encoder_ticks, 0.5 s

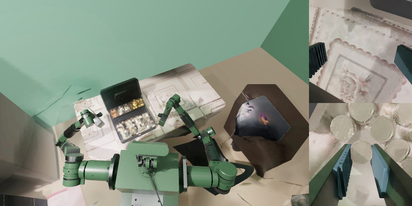R joints 153 -89 -131 -79 48 118 -15, 463 -78 17, 4 11 -99, 93 -37 0, 23. L joints -117 -55 122 -142 -42 123 -16, 408 411 90, 31 1 -95, -63 -75 -21, 86. Camera -160 -31 1245, 54 2 -84, 6 -100 1
3786,1034,553,1149,2597,3387,1872,23,713,1423,3433,436,1573,3444,1860,86

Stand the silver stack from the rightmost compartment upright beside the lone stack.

3783,1035,552,1148,2595,3383,1871,35,713,1423,3433,436,1573,3444,1860,86
